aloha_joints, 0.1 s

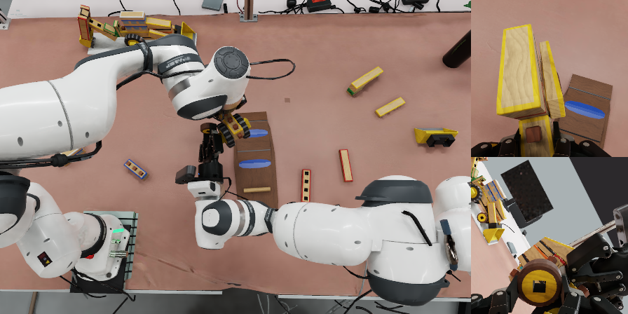R joints 101 44 -18 -96 -87 99 77, 310 129 247, 100 4 6, -4 -48 87, 51. L joints -50 4 -5 -118 16 122 -84, 362 92 255, 19 12 -97, 36 -93 -5, 36. Camera -49 27 1057, 31 3 -95, 0 -100 -3
[-0.867, 0.075, -0.086, -2.067, 0.273, 2.128, -1.470, 0.40, 1.757, 0.769, -0.306, -1.680, -1.522, 1.728, 1.348, 0.58]

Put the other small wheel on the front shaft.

[-0.867, 0.077, -0.086, -2.064, 0.274, 2.127, -1.469, 0.00, 1.756, 0.772, -0.305, -1.676, -1.522, 1.728, 1.347, 0.12]
